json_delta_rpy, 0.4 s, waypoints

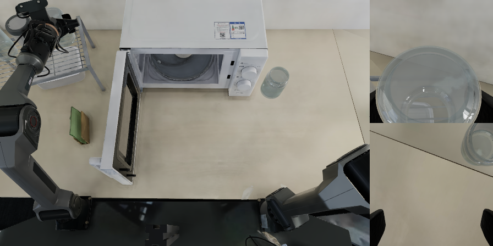R 202 -593 184, 22 -11 -97, -92 -35 -17, 99. L 561 385 226, 79 26 -55, 31 -95 1, 75. Camera -47 -48 866, 38 2 -93, 1 -100 -2

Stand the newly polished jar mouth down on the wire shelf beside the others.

{"right": {"position": {"x": -21.7, "y": -52.8, "z": -13.3}, "rotation": {"roll": 0.1, "pitch": 1.8, "yaw": -0.1}}, "left": {"position": {"x": -0.3, "y": 3.0, "z": -1.3}, "rotation": {"roll": 0.3, "pitch": 0.0, "yaw": -0.2}, "grip": 0.34}}
